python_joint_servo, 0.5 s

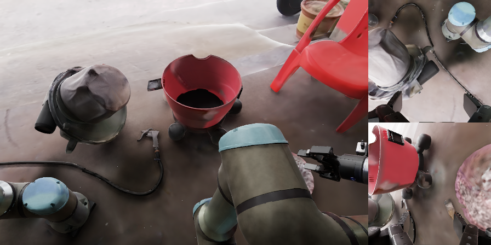R joints 29 -85 102 -64 -55 117, 411 -453 261, 23 76 -61, -9 -60 -79, 66. L joints 114 -104 65 -50 -96 -44, 229 517 569, 2 -10 -99, -93 37 -5, 87. Camera -73 -208 975, 55 21 -81, 36 -93 0
right.servo_j([0.507, -1.489, 1.777, -1.114, -0.967, 2.040])
right.gripper.move(0.066)
left.servo_j([1.985, -1.816, 1.141, -0.880, -1.675, -0.762])
left.gripper.move(0.087)

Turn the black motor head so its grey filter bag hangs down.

right.servo_j([0.507, -1.535, 1.791, -1.085, -0.947, 2.042])
left.servo_j([2.001, -1.799, 1.113, -0.856, -1.675, -0.774])
